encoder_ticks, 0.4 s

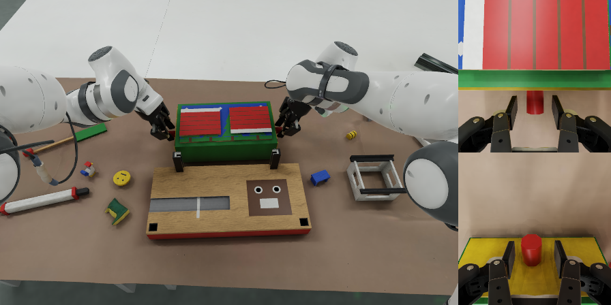R joints 7 29 8 -98 23 129 87, 644 -160 50, -3 35 -94, -100 -8 0, 47. L joints -3 21 -15 -111 -22 136 88, 617 210 50, 3 -36 -93, -100 -9 0, 49. Camera -2 -10 827, 57 2 -82, 4 -100 0
2130,2379,2136,936,2304,3521,3038,47,2015,2286,1881,786,1795,3601,3053,49

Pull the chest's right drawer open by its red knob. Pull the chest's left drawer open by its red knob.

2128,2384,2139,942,2306,3520,3033,48,2016,2286,1879,781,1794,3604,3054,48
